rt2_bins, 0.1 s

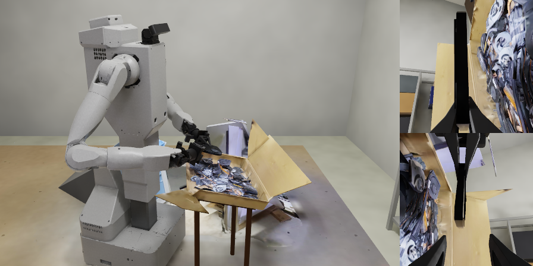R 397 -60 195, 25 95 -18, 29 10 95, 44. L 389 74 173, 79 -58 -20, -31 -9 -95, 9. Camera 961 -1655 914, -32 88 -34, 94 34 0

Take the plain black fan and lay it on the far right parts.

0 128 128 128 128 128 128 129 130 127 129 126 128 125 255
